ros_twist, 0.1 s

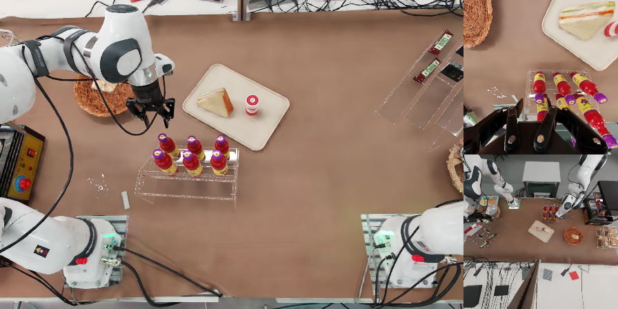R 341 -242 225, -34 1 -94, -2 -100 -1, 58. Camera -34 -499 1008, 33 3 -94, 0 -100 -3

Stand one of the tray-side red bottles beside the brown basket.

twist: {linear: {x: -0.021, y: -0.010, z: -0.025}, angular: {x: 0.00, y: 0.00, z: 0.00}}
gripper: {position: 0.058}
